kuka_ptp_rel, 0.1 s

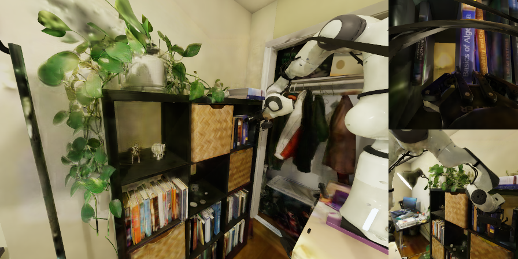R joints -35 13 7 -120 119 148 -139, 653 -285 -174, 91 4 -41, -4 100 0, 26. Camera 66 683 -46, 77 -61 -19, -61 -79 2

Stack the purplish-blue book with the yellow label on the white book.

PTP_REL {A1 0.17, A2 -1.52, A3 0.03, A4 -0.44, A5 -5.70, A6 1.96, A7 5.65}
GRIP(0.0)
